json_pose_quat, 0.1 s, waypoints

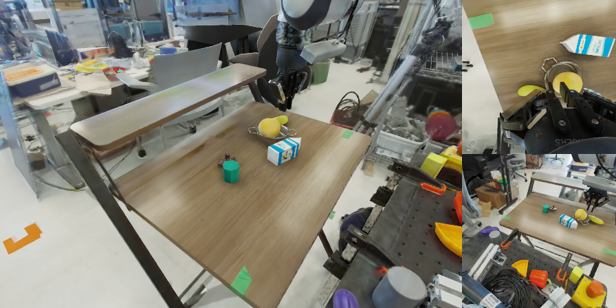R 668 -100 102, -1 0 -100, 2 100 0, 19. Camera 306 467 401, 58 -57 -58, -69 -72 1
{"arm": {"position": [0.668, -0.100, 0.102], "rotation": [0.005, -0.011, -1.000, -0.001], "gripper": 0.019}}

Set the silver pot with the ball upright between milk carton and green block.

{"arm": {"position": [0.679, -0.110, 0.090], "rotation": [0.000, 0.003, -1.000, 0.003]}}
